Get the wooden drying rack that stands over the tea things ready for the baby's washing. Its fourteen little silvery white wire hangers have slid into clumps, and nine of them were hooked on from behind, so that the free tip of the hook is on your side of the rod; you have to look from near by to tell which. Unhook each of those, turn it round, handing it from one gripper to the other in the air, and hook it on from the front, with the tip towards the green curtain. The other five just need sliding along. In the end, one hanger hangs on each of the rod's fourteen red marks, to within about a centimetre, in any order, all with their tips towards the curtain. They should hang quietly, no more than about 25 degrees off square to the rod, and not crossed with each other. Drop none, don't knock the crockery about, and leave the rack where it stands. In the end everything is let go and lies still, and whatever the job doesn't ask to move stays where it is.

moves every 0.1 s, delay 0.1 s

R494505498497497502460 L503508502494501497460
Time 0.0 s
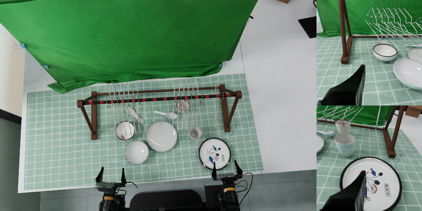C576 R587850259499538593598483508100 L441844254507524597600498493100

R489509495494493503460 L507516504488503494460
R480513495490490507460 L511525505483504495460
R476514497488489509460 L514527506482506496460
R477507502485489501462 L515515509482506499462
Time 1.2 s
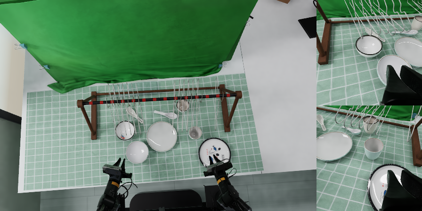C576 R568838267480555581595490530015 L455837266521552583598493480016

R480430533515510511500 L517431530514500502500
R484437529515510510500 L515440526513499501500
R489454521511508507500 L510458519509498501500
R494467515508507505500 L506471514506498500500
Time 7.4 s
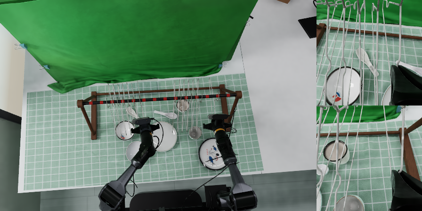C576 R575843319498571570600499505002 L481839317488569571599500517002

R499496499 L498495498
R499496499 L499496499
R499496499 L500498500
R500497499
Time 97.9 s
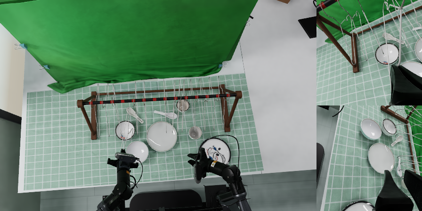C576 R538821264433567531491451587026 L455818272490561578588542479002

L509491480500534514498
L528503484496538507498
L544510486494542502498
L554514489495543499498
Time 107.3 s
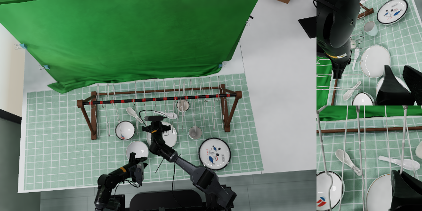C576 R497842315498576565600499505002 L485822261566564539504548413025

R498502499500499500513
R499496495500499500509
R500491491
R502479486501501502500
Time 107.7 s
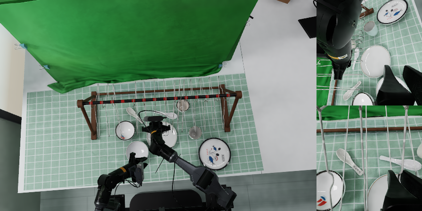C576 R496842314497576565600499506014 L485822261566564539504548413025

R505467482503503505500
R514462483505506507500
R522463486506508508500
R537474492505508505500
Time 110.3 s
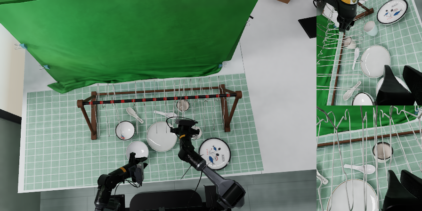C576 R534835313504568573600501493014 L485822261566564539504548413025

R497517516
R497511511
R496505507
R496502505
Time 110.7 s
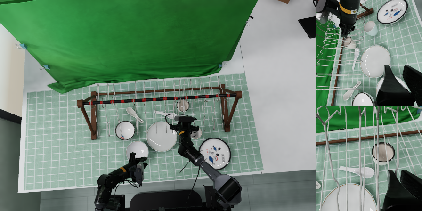C576 R534840317506569572600499494014 L485822261566564539504548413025

R496501503
R496500503
R496500503501500502486
R497501503501500502486
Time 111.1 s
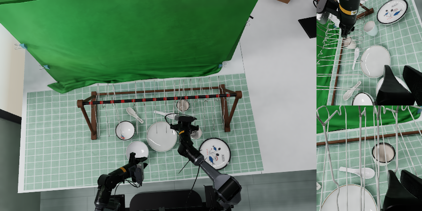C576 R534841318505568573600499494003 L485822261566564539504548413025

R498501502
hold
R501497500
R501494500
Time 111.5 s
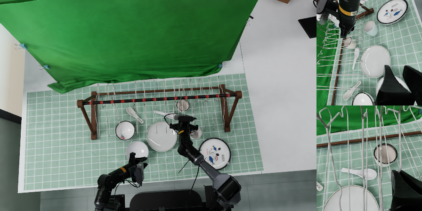C576 R533841318504568573600501494002 L485822261566564539504548413025

R501491500
R501490499
R502492498
R503494498
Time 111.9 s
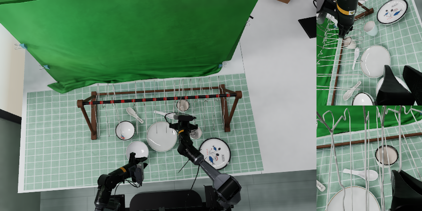C576 R532839319503568573600502494002 L485822261566564539504548413025

R503495498
R503495498
R503495498
R503495498
R502495498
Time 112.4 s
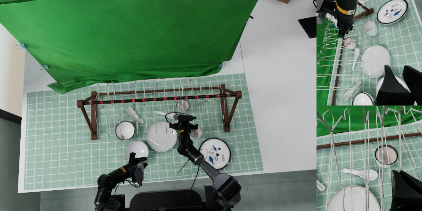C576 R533839319504568573600501494002 L485822261566564539504548413025

R501496499
R500498500
hold
hold
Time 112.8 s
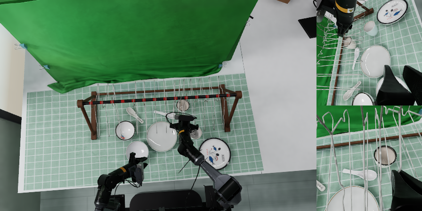C576 R533838318504568573600501494002 L485822261566564539504548413025

hold
R501496503499500499498
R502491505497499498498
R505489510496499497498
R507491513494499495498
R509501515493498493498
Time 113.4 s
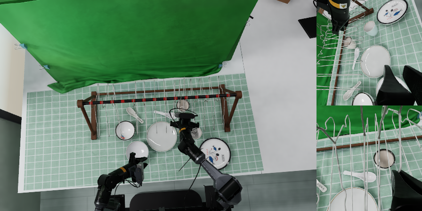C576 R534833321504569572600500494002 L485822261566564539504548413025

R510510515493497491498
R510520511494496490498
R510525507496496489498
R509527501498496490498
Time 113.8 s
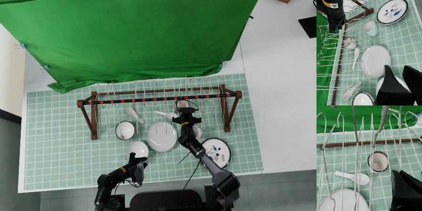C576 R538835325509573568599490498002 L485822261566564539504548413025

R509528496499496490498
R508527492501496490498
R505523489502495492498
R503517485503495494498
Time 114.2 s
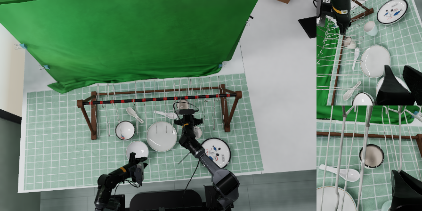C576 R542843322516573567597478501002 L485822261566564539504548413025

R501511482504495495498
R499506480504496498498
R498504478504497500498
R497500477503498502498
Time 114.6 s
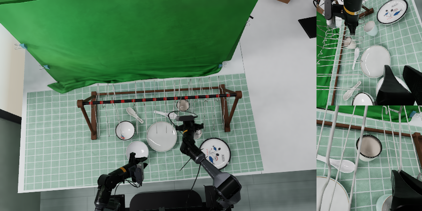C576 R544845316517570570596473504002 L485822261566564539504548413025

R496498477502498504498
R495494475502498505498
R495492473502498506498
R495486465502497506498
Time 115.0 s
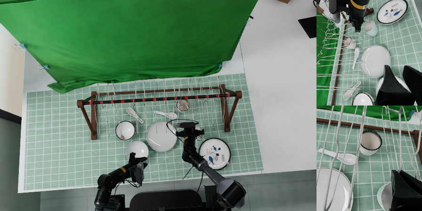C576 R543843308512568572597478504002 L485822261566564539504548413025

R496480459502497506498
R501471446502495504498
R507464436502493501498
R520461435504487490498
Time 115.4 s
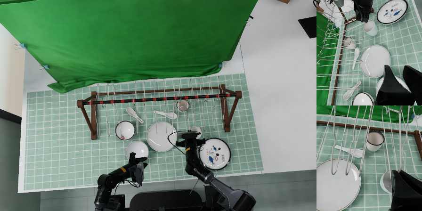C576 R541831292503566575598485510002 L485822261566564539504548413025

R530461439505482479498
R531469453506475474498
R527475464505471474498
R513486474502465480498
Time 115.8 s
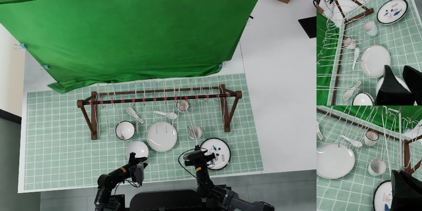C576 R550818275497560580588463531002 L485822261566564539504548413025

R500494477498460485498
R485504481495458490498
R475509483495457493498
R469512487497458496498
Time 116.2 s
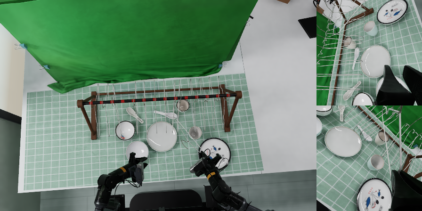C576 R551816268473566570561456566002 L485822261566564539504548413025

R466513489499460497498
R464514492502462499498
R463515495503463501498
R463516499505465502498
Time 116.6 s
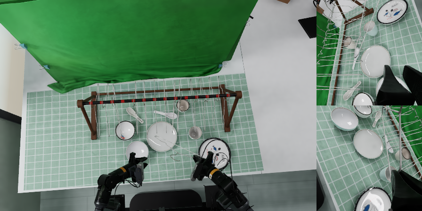C576 R542820265448568551526455586002 L485822261566564539504548413025

R463517500506466503498
R471513502505475504498
R479510503504482504498
R488509503501491502498
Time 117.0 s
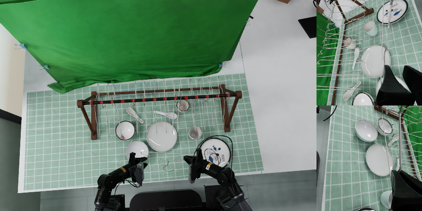C576 R532823265432564536499450587002 L485822261566564539504548413025

R494507501499496501498
R497508500
R499508501496501500498
R499508501496501500498
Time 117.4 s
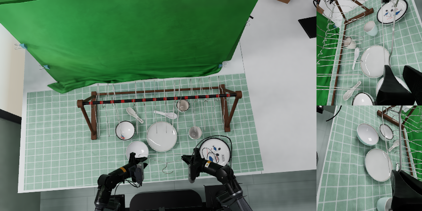C576 R531823265430562534494447585002 L485822261566564539504548413025

R499508501496501500498
R499506500497501501498
R500504500
hold
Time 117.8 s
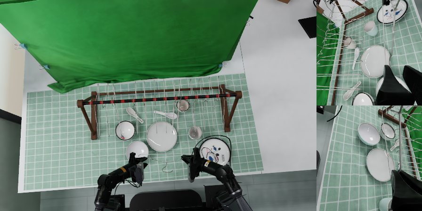C576 R530825265429563532495450586002 L485822261566564539504548413025

hold
hold
hold
L508507504
L516514510
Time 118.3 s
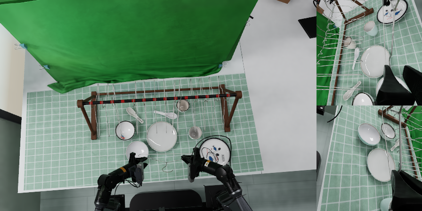C576 R530825265429563532495450587002 L486822261566564539504549413025

L519518513
L519521514
L514516510
L510509506
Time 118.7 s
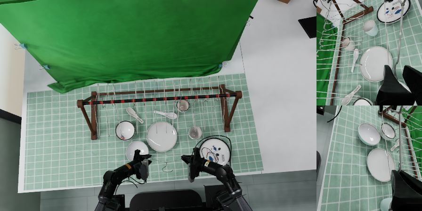C576 R530825265429563532495450587002 L491828265565565538503548412025

L505505502
L503503500
L502502499
L502502499
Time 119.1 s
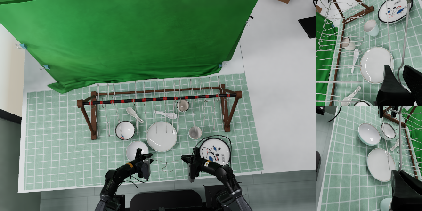C576 R530825265429563532495450587002 L492829266566565539504548413025

L502502500500500499475
L502502500500500499475
L502501500500500499488
hold
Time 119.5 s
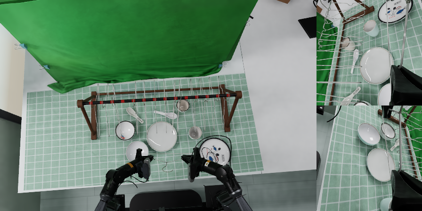C576 R531825266429563533495450586002 L492829266566564539504548413002

hold
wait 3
R499500499500500500524
R500499499500500500524
R500499500500500500516
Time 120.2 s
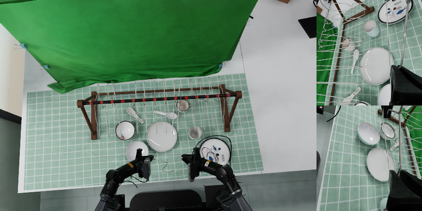C576 R531825266429563533495450586024 L493829266566564538504548412002

hold
R505495497
R511490495
R517484491
